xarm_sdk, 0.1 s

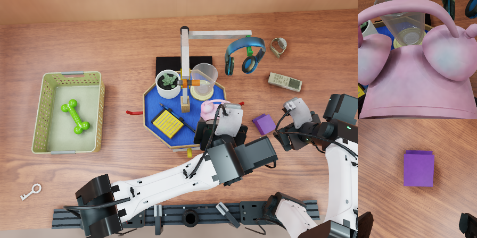R 244 -296 136, 38 20 -90, 46 -89 0, 81. L 245 -69 219, 79 4 -62, -7 -98 -16, 84. Camera 33 31 895, 32 0 -95, -2 -100 -1
right.set_servo_cartesian([243.5, -296.0, 136.3, -179.7, -25.2, 27.1])
right.set_gripper_position(731)
left.set_servo_cartesian([244.7, -69.1, 218.9, -165.3, -50.3, -15.7])
left.set_gripper_position(761)

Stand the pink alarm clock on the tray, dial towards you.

right.set_servo_cartesian([246.9, -295.2, 98.3, -179.7, -23.8, 27.5])
right.set_gripper_position(727)
left.set_servo_cartesian([264.4, -77.0, 218.5, -164.1, -54.3, -11.7])
left.set_gripper_position(392)
